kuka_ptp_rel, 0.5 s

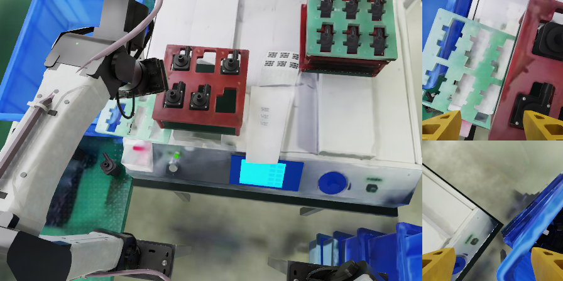R joints -41 63 75 -69 5 10, 186 -408 428, 36 -42 -83, -79 -61 -4, 61. L joints -7 87 77 -57 -9 -22, 350 215 348, 41 11 -91, 29 -96 2, 49. Camera 54 6 880, 32 9 -94, 13 -99 -6

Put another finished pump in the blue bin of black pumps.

R: PTP_REL {A1 16.31, A2 3.05, A3 -0.04, A4 4.47, A5 3.74, A6 3.97}
R: GRIP(62.2)
L: PTP_REL {A1 6.26, A2 -9.15, A3 -8.67, A4 -0.45, A5 -3.21, A6 -5.50}
L: GRIP(49.0)
